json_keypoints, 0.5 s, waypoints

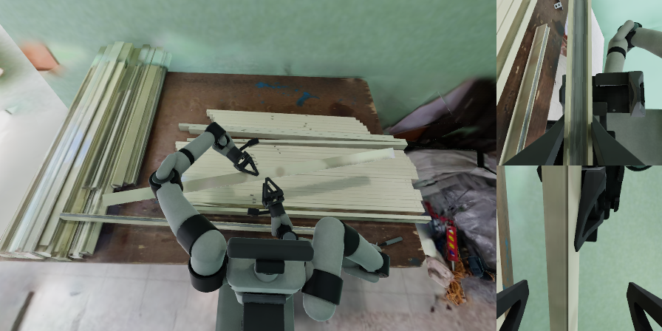R 347 -12 272, 90 36 24, -24 -6 97, 79. L 388 32 273, -54 -77 -34, -42 -10 90, 18. Camera -149 43 1185, 53 2 -85, 4 -100 0
{"right": {"points": [238.4, -54.8, 243.0, 358.2, -8.6, 223.9, 334.9, -14.7, 320.0]}, "left": {"points": [452.7, 124.4, 313.7, 380.0, 30.1, 289.6, 395.8, 34.0, 255.8]}}

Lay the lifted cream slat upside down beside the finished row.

{"right": {"points": [238.6, -54.8, 242.9, 358.5, -8.5, 223.6, 335.0, -14.5, 320.2]}, "left": {"points": [433.9, 117.1, 303.0, 362.0, 22.1, 285.1, 367.7, 23.5, 265.9]}}
